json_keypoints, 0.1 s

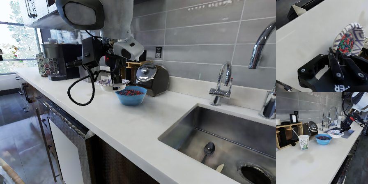R 415 -159 295, 33 36 -87, 57 66 49, 13. Camera 28 -503 437, 81 49 -31, 52 -85 0
{"arm": {"points": [375.6, -201.6, 399.5, 405.5, -169.6, 286.6, 424.5, -147.7, 302.7]}}

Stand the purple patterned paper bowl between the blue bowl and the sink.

{"arm": {"points": [368.9, -249.7, 398.1, 401.1, -211.0, 288.7, 412.3, -197.7, 298.6]}}
